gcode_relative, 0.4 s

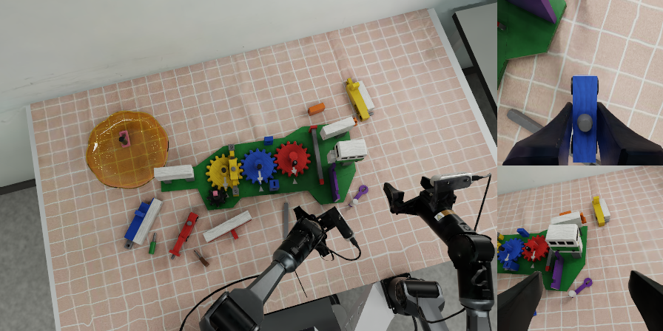R 253 -317 259, 73 3 -68, -9 -99 -14, 90. L 224 -109 58, 6 -24 -97, -97 -26 0, 22. Camera 167 97 1180, 25 -7 -97, -27 -96 0

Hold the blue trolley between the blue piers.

T1 G91 G1 X0.0 Y0.0 Z0.0 A0.0 B0.0 C0.0 S89.9
T2 G91 G1 X-1.9 Y-0.2 Z-15.0 A-0.2 B-0.1 C-0.6 S0.0
